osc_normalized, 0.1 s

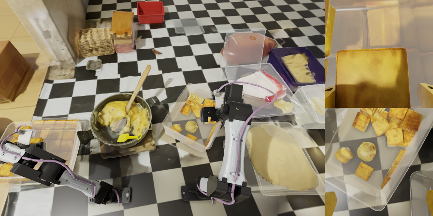R 282 -280 305, 47 -1 -88, 0 -100 2, 94. L 236 630 104, 56 9 -82, 3 -100 -9, 74. Camera -108 -17 967, 55 -3 -83, -3 -100 1

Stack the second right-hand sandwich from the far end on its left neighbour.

[0.000, 0.000, 0.000, 0.000, 0.000, 0.000, -1.00, 0.000, 0.000, 0.000, 0.000, 0.000, 0.000, -0.57]
